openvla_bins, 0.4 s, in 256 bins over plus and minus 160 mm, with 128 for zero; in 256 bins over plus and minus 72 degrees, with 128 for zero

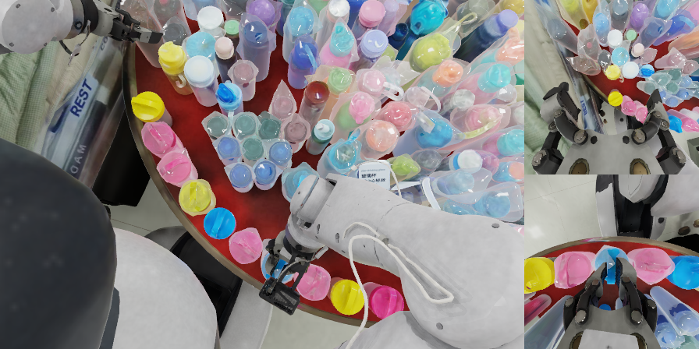R 35 202 765, -28 62 73, -87 -49 8, 14. L -238 -284 649, 31 -33 89, 84 54 -9, 121. Camera 944, 0 -17 -99

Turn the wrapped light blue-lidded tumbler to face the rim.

136 119 106 129 129 128 108 139 150 124 124 128 140 142
